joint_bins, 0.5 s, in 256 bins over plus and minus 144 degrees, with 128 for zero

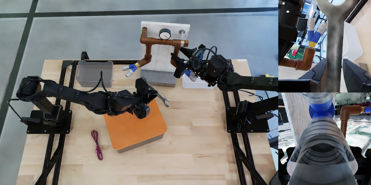R joints -23 70 39 31 19 2, 219 -118 313, 69 72 1, -72 69 3, 45. L joints -5 92 61 13 -32 61, 45 -22 255, 44 -85 -28, -41 9 -91, 17. Camera -316 40 1032, 43 0 -90, 0 -100 -1

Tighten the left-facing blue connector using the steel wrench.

137 111 117 121 138 139 215 124 144 165 68 145 82 0
